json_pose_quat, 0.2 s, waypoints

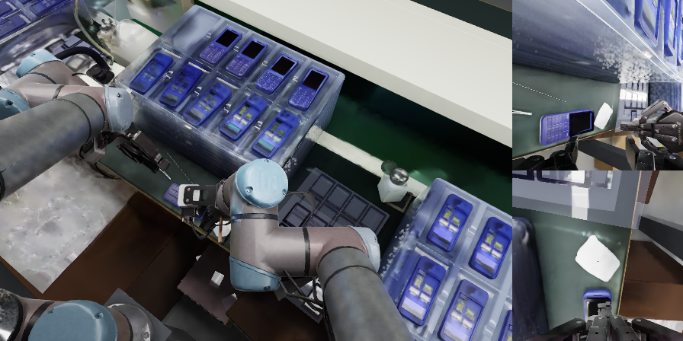R 332 252 86, -4 43 -90, -100 -7 1, 1. L 337 400 135, 7 -75 -66, 6 -66 75, 57. Camera 149 2 834, 38 27 -88, 56 -83 0
{"right": {"position": [0.332, 0.252, 0.086], "rotation": [0.149, -0.713, 0.665, 0.164], "gripper": 0.001}, "left": {"position": [0.337, 0.400, 0.135], "rotation": [0.411, 0.911, 0.042, 0.019], "gripper": 0.057}}

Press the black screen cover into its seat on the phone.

{"right": {"position": [0.335, 0.296, 0.071], "rotation": [0.043, -0.728, 0.682, 0.050], "gripper": 0.000}, "left": {"position": [0.358, 0.440, 0.234], "rotation": [0.336, 0.940, 0.052, -0.042], "gripper": 0.072}}
